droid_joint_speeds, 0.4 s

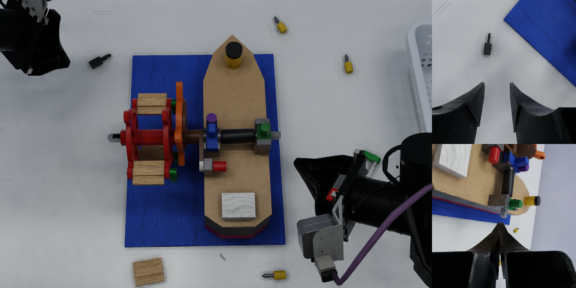R joints 20 57 29 -5 -43 -89, 256 -114 149, 34 85 -40, 54 18 83, 0. L joints 4 112 88 -38 38 39, 451 252 108, 41 -59 -70, -73 -67 13, 30. Camera 4 4 860, 37 0 -93, 2 -100 1

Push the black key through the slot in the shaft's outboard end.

[0.00, 0.00, 0.00, 0.00, 0.00, 0.00, 1.00, -0.06, 0.20, 0.05, 0.15, -0.05, 0.21, 0.64]
